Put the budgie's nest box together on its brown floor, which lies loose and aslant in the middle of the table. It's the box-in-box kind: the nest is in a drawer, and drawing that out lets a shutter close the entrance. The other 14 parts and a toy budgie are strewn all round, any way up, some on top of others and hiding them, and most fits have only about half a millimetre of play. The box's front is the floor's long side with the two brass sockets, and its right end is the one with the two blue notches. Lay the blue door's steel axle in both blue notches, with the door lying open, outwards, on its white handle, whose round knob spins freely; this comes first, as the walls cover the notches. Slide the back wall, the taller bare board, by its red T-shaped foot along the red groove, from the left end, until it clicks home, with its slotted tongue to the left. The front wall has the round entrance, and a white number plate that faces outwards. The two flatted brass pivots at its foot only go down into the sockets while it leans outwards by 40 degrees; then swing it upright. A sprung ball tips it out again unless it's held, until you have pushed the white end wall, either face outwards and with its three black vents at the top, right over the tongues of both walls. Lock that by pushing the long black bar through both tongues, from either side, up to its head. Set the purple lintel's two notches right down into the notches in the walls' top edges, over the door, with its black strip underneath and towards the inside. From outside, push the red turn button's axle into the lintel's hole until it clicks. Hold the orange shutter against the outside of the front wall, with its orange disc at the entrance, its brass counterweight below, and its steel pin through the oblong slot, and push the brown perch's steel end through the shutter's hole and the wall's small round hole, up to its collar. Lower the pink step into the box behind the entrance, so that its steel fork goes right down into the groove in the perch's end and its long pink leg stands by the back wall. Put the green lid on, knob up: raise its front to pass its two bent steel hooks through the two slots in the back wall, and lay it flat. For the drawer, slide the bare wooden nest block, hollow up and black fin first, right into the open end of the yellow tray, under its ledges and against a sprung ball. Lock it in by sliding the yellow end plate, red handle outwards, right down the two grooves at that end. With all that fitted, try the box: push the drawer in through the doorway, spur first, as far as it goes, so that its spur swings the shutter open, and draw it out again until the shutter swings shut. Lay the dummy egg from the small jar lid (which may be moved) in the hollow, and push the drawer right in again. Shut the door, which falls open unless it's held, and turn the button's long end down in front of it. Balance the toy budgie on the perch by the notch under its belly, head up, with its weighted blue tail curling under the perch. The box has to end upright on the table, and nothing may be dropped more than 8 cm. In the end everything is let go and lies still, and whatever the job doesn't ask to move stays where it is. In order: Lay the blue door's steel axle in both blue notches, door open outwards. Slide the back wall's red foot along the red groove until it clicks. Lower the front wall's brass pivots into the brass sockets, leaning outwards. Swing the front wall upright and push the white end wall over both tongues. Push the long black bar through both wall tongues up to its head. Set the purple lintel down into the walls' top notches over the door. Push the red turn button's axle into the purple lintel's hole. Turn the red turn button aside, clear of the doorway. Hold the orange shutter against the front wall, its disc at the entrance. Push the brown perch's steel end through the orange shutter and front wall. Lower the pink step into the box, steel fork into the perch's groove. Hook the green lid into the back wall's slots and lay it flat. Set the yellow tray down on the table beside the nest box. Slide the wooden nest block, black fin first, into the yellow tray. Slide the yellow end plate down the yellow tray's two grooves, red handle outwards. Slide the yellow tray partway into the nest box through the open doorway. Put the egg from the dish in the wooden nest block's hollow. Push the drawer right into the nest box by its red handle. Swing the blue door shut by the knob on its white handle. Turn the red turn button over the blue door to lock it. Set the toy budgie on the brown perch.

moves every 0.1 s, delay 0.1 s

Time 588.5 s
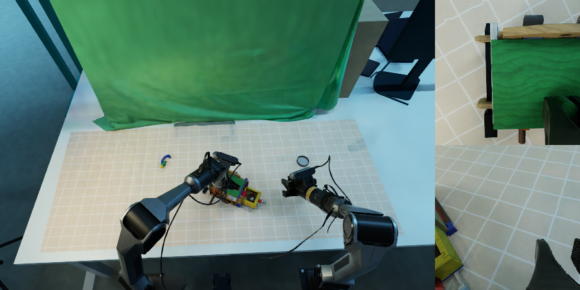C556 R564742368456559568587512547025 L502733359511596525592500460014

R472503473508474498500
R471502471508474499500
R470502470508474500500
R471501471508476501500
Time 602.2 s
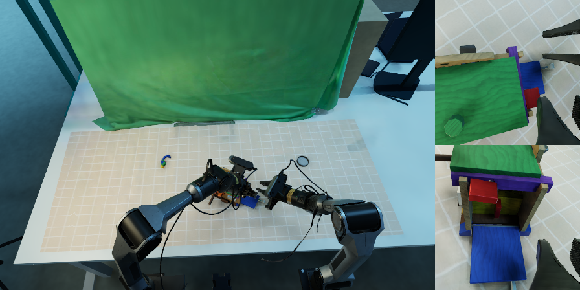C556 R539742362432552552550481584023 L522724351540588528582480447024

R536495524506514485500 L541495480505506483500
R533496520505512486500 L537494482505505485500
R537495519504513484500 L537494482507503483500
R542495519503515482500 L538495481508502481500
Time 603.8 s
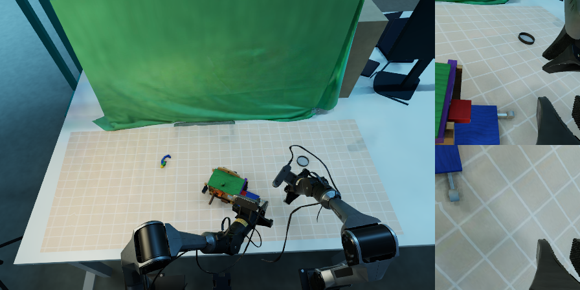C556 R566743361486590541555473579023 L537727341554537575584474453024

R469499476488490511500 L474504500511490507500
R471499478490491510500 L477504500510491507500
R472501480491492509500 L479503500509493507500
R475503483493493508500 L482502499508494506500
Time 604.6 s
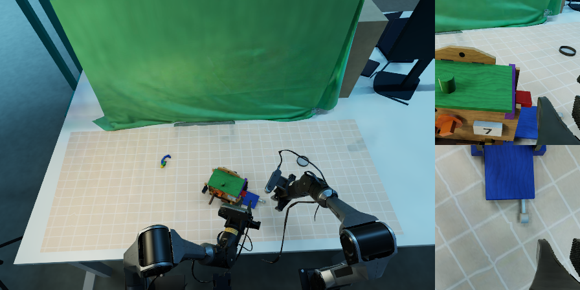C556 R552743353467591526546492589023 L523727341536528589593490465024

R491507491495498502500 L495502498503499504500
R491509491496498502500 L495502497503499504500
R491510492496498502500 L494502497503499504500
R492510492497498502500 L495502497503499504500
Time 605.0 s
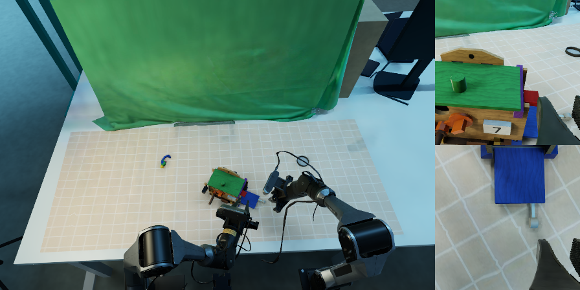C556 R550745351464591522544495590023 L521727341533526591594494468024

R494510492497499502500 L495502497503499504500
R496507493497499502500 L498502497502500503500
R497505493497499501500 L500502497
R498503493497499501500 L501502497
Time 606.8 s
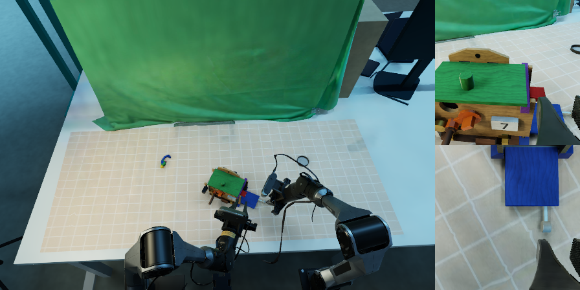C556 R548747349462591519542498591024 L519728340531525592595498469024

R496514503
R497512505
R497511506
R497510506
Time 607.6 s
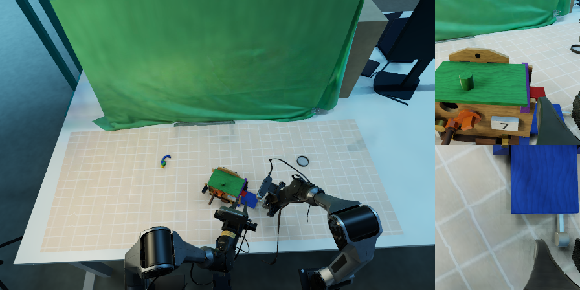C556 R545755349463591518543500590028 L519728340531525592595498469024

R498508505
R500505504
R501503504
R502501504
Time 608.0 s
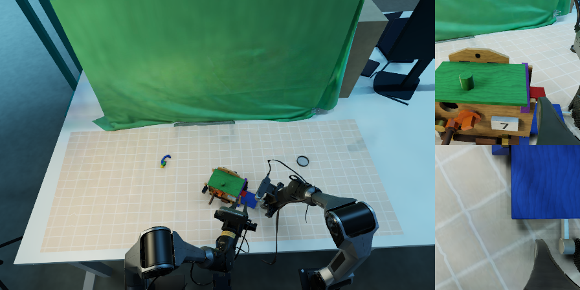C556 R544757350463591518543500590028 L519728340531525592595498469024

R502501504
R502500503
R502500503
R501500503
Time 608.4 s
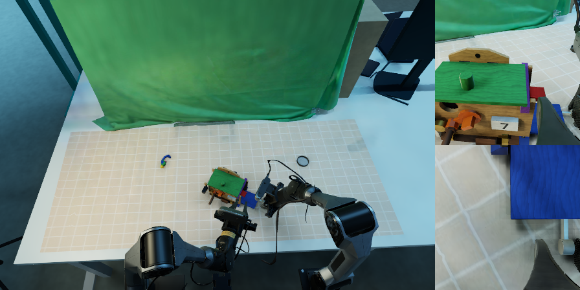C556 R544757350463591518543500590028 L519728340531525592595498469024

R501500502
hold
hold
hold
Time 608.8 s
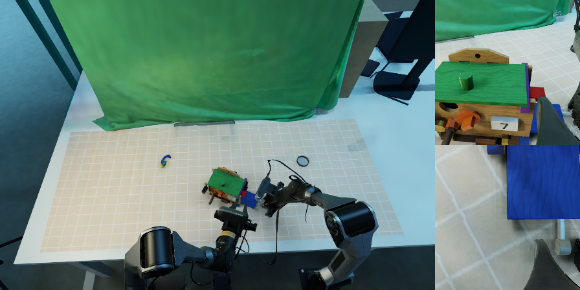C556 R544757351463591519543498590028 L519728340531525592595498469024

R500500500500500499473
R500500500500500499473
R500500500500500499487
R500500500500500500493
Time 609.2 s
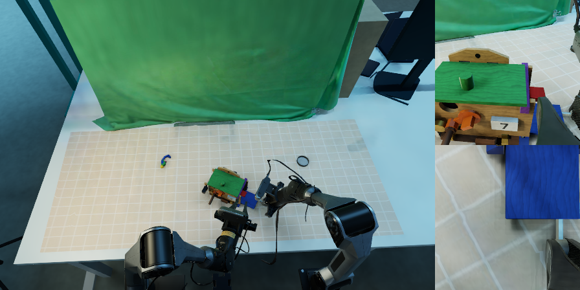C556 R544757351464591519543498590008 L519728340531525592595498469024

R500500500500500500493
R500500500500500500493
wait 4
R500495500 L502501505500500500476
R500489501 L503502509500500500476
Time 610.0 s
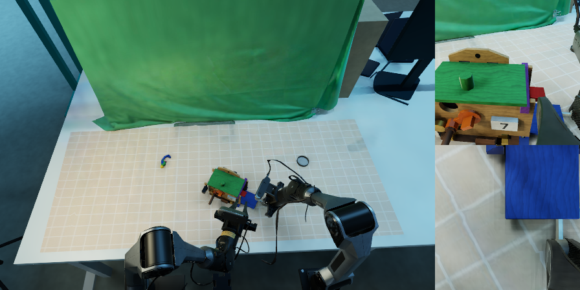C556 R544757351464591519543498590008 L519728340531525592595498469017

R498478502 L505503513500500500490
R496469502 L507503515
R491463505 L508503516
R487460507 L508503515500501499500
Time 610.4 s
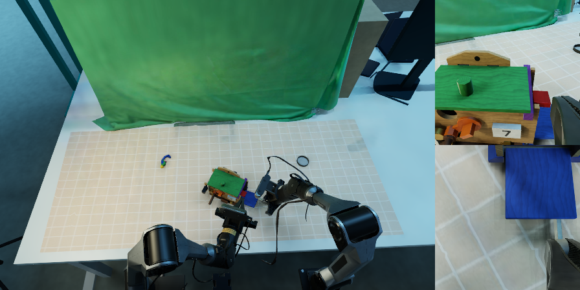C556 R544753351465591519543498590009 L520729343531524592595500468000

R482462510 L508503515
R477463511 L509503515
R474469513 L507502511
R473474513 L505501507
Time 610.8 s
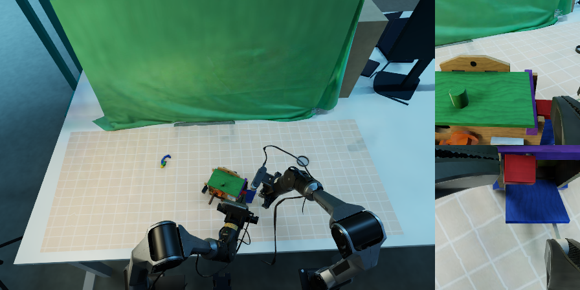C556 R540742353465592518543498590009 L522730348531524592595501467000

R480483510 L503500504
R484490508 L503499502
R486492507 L502499502
R489494506 L502499502
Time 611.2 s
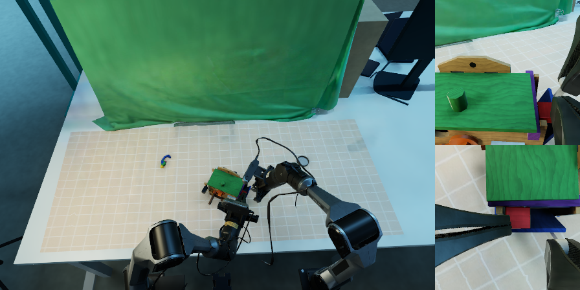C556 R532736357464591520543498590009 L522731349531524592595501467000

R490495505 L502499502
R491496505 L501499501
R491496505
R492497504
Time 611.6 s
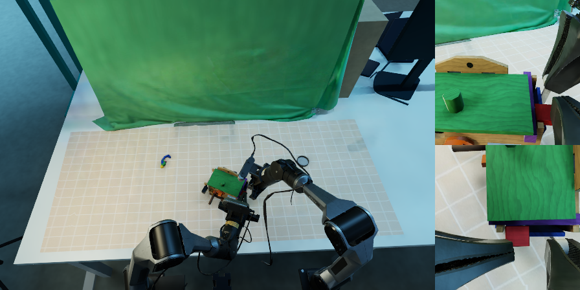C556 R528734358464591520543498590009 L523731349532524592595500467000

R492497504
R493498503
R493498503
R494498503
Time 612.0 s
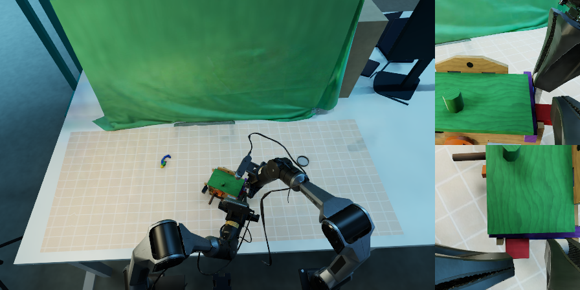C556 R526734360464591520543498590009 L523731349532524592595499467000

R496498502
R498498501
R499498501
R499498501
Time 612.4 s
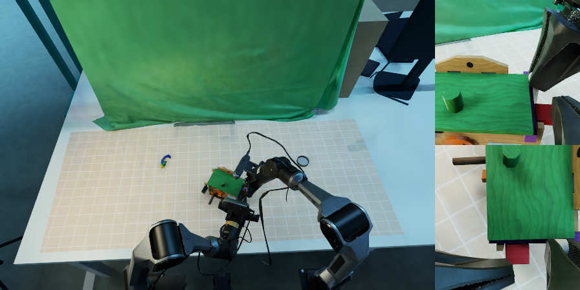C556 R525734360464591519543498590009 L523731349532524592595499467000

R499499501
hold
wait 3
L501501504
L501502507
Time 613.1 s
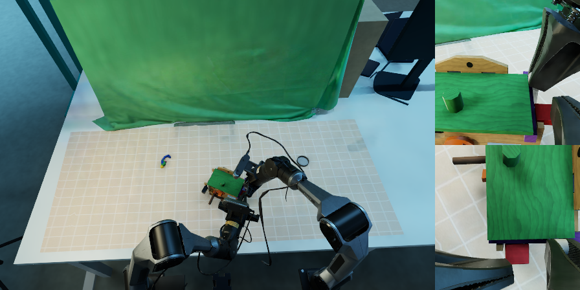C556 R525734360465592519543498590009 L523731349532524592595499467000

L501506505499500500500
L502510502
L502512499
L502512498
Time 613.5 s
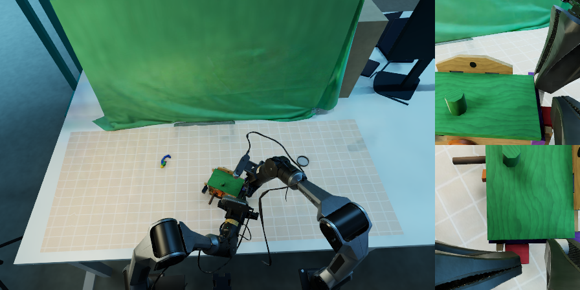C556 R525734360465592519543498590009 L522732351531525592595499468000

L501511498
L500510498
L500509499
L500509500
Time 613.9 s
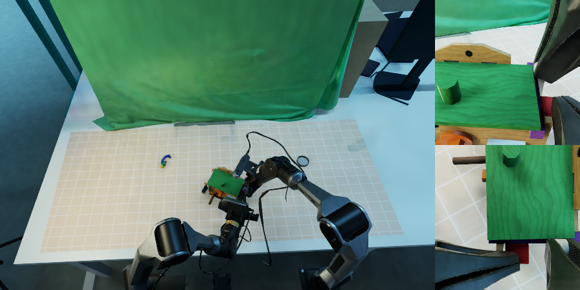C556 R525734360465592519543498590009 L523735351531526591595498468000

L500510500
L500510501
L500510502
L500510503
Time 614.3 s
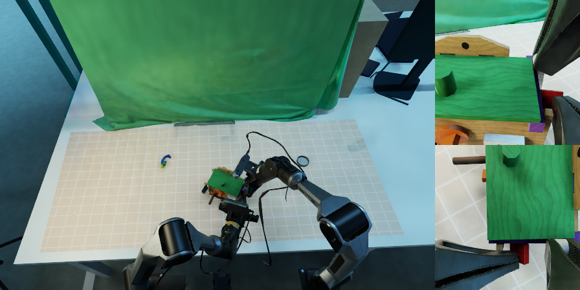C556 R525734360465592519543498590009 L523738351532526591595498468000

L501509503
L501508504
L501504503
L501502502
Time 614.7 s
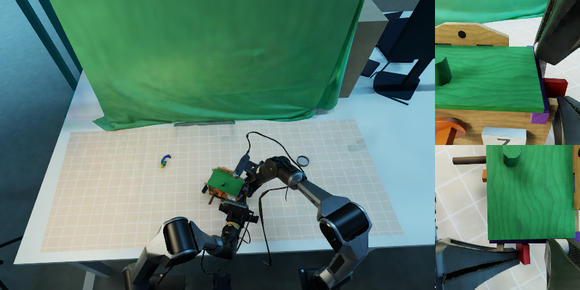C556 R525734360465592519543498590009 L523741351532526591594499467000

L501501502
L500501502
L500501502
hold
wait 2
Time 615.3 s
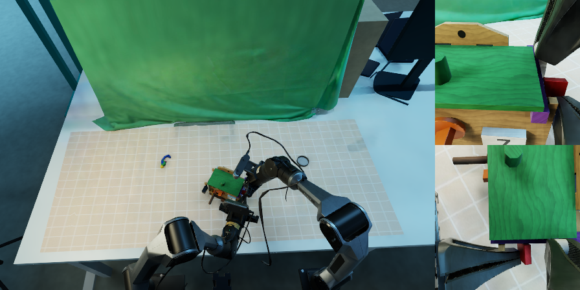C556 R525734360464592519543498590009 L523741352532525591595499467000

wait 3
L500502500
L500503500
L500504500
L500505500
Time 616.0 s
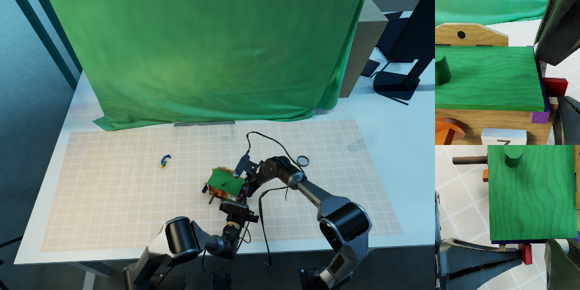C556 R525734360464592519543498590009 L524741352532525592595499467000

L501504501
L501504503
L501504502
L501504502
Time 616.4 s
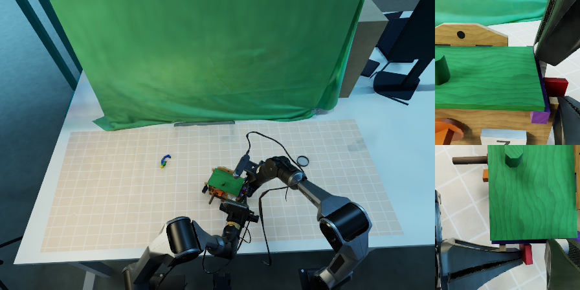C556 R525734360464592519543498590009 L524741352532524592595499468000

L500504501
L500504501
L500503501
L500503501
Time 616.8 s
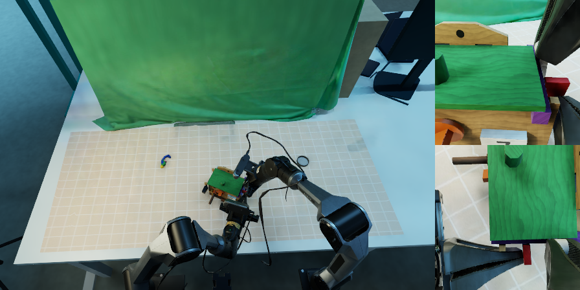C556 R525734360464591519543498590009 L524742353532524592595499468000

hold
hold
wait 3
R500500499500501500519
R500500499500501500519
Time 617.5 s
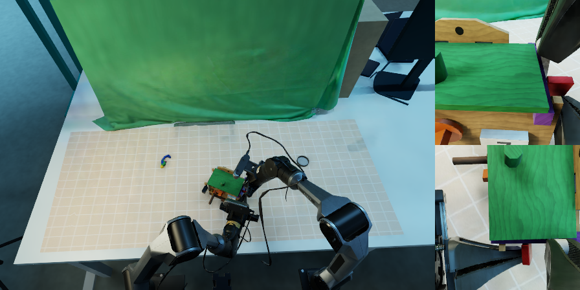C556 R525734360464591519543498590011 L524742353532525592595499468000

R500500499500500500514
hold
hold
hold
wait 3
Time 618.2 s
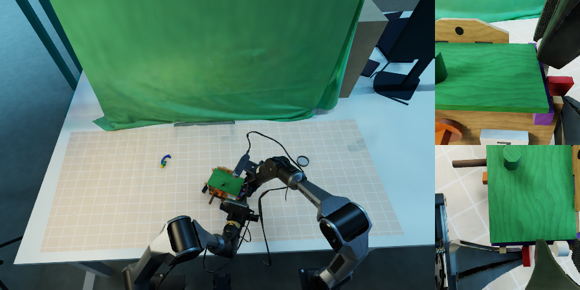C556 R524734360464591520544498590026 L524742353532525592595499468000

hold
hold
R504492498 L497497492
R506483497 L494495485499498500500
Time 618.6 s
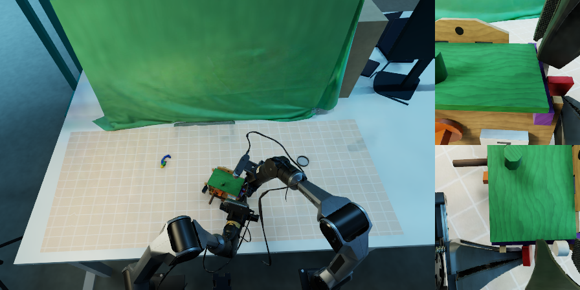C556 R524733360464591520543498590026 L524742353532525591595499468000

R509475495500500500500 L491493477
R512470496 L490490473499498499500
R519466498501505501500 L493485477
R524464497500509501500 L496481482
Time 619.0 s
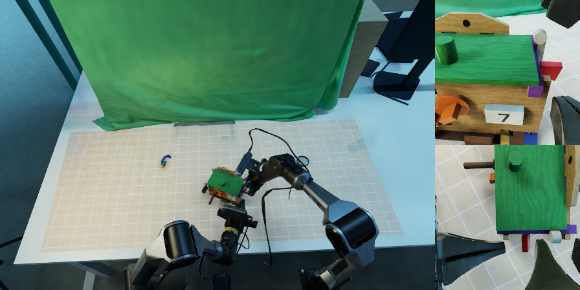C556 R526726359463591520542498591026 L521741346530528591595498469000

R522471498500509500500 L498483489
R528470497500514500500 L504474492500503500500
R535468495501519500500 L509465493500507500500
R540467493502523501500 L519456492501514502500
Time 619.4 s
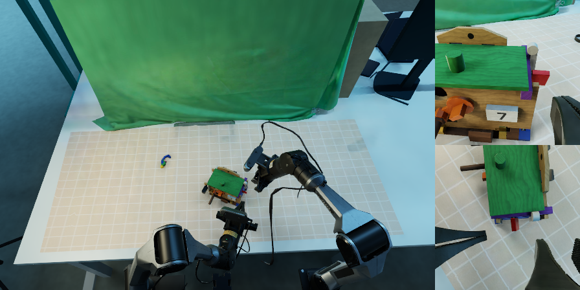C556 R534715358464590525552497585026 L521734343531527591595498468000

R542470491502525501500 L525453492502520503500
R541476489501525501500 L528454493504523505500
R541479488501525501500 L528455494506525505500
R539482488502525502500 L524459493509524507500
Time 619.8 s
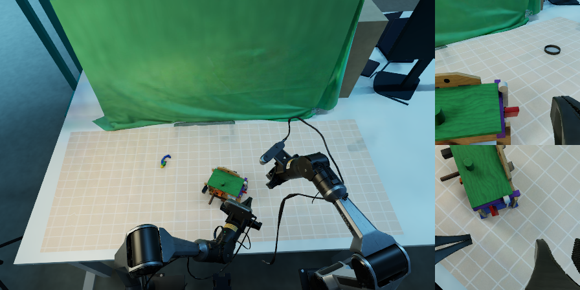C556 R546704356470588537572495569026 L527721341548528583587501450000

R539483487502525502500 L521462492510524508500
R537485487503524503500 L516466492512522509500
R536487486503524503500 L513469493513521510500
R533489487503523503500 L508473495514519511500
